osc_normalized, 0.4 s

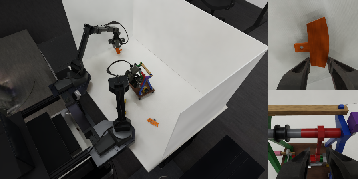R 336 -52 183, 86 -10 -50, -12 -99 -1, 26. L 469 466 48, 0 1 -100, -89 45 1, 30. Camera -222 -696 1231, 36 46 -81, 79 -61 0

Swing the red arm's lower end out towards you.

[0.058, -0.004, -0.036, 0.000, 0.000, 0.000, 0.23, 0.000, 0.000, 0.000, 0.000, 0.000, 0.000, 1.00]
